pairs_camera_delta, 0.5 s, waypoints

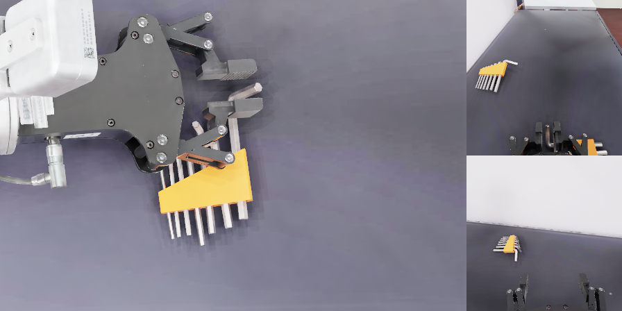R 254 -73 563, -11 -71 70, 98 -18 -2, 70. L 0 -40 699, 93 -8 37, 15 98 -16, 16. Camera 718, -6 -15 -99

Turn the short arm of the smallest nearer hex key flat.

L: position x=+6 y=-1 z=-1 rotation rx=-3.1 ry=-20.7 rz=+3.7
